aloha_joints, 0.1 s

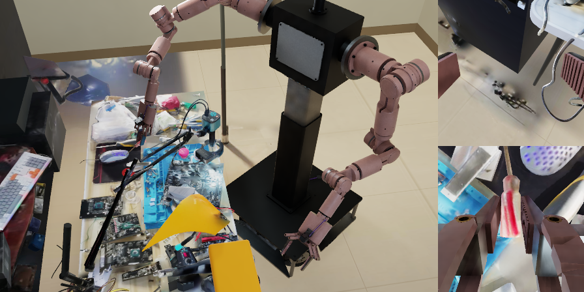R joints -53 47 47 -70 52 59 28, 592 -435 77, 37 0 -93, 3 -100 1, 18. L joints -82 -99 94 -98 18 42 -25, 583 443 82, 75 0 -67, 1 -100 1, 81. Torso joints 197. Base. Camera 1384 921 1512, -50 -52 -69, -73 69 0
[-1.428, -1.726, 1.637, -1.718, 0.320, 0.742, -0.431, 1.00, -0.918, 0.816, 0.813, -1.224, 0.912, 1.027, 0.492, 0.22, 0.197, 0.000, 0.000, 0.000]

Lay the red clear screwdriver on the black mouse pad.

[-1.428, -1.726, 1.637, -1.718, 0.320, 0.742, -0.431, 1.00, -0.885, 0.882, 0.853, -1.013, 0.981, 0.949, 0.258, 0.06, 0.197, 0.000, 0.000, 0.000]
